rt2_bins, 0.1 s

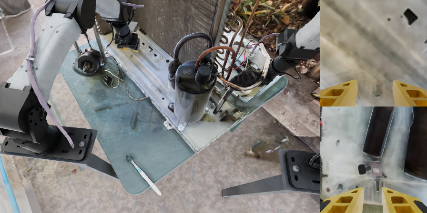R 410 -279 35, 19 26 -95, 79 -62 -1, 18. L 536 275 44, 22 1 -98, -6 -100 -3, 36. Camera -89 7 722, 44 12 -89, 13 -99 -7

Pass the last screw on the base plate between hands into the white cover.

0 128 128 128 128 128 128 204 128 128 128 128 128 128 157
